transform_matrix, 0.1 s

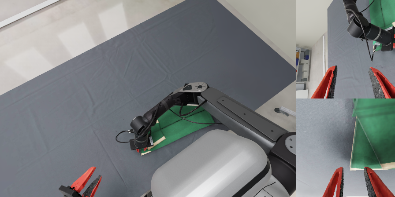R 268 73 31, -27 21 -94, -41 -91 -9, 25. L 271 223 385, 38 -77 -51, -65 17 -75, 39. Camera 218 67 926, 27 -19 -94, -58 -82 0
right matrix: 0.871 -0.410 -0.269 0.268 -0.361 -0.908 0.213 0.073 -0.332 -0.089 -0.939 0.031; gripper: 0.025
left matrix: -0.659 -0.646 0.384 0.271 -0.613 0.166 -0.773 0.223 0.436 -0.745 -0.505 0.385; gripper: 0.039

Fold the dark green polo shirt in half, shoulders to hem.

right matrix: 0.874 -0.406 -0.268 0.268 -0.357 -0.909 0.213 0.073 -0.331 -0.091 -0.939 0.028; gripper: 0.024
left matrix: -0.659 -0.646 0.384 0.271 -0.613 0.165 -0.773 0.223 0.436 -0.745 -0.505 0.385; gripper: 0.040
